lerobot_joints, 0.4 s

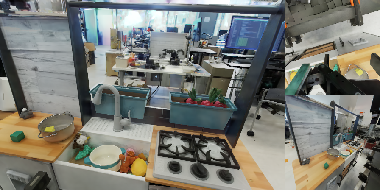R joints 1 -14 7 -149 4 131 19, 391 63 352, -10 2 -99, 24 97 -1, 72. Camera 234 -314 417, 90 15 -42, 19 -98 5
{"j1.pos": 1.0, "j2.pos": -14.1, "j3.pos": 7.0, "j4.pos": -149.3, "j5.pos": 3.7, "j6.pos": 131.2, "j7.pos": 18.9, "grip.pos": 82}

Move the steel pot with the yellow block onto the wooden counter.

{"j1.pos": -0.4, "j2.pos": 16.5, "j3.pos": 5.1, "j4.pos": -128.9, "j5.pos": -0.9, "j6.pos": 142.9, "j7.pos": 21.6, "grip.pos": 68}
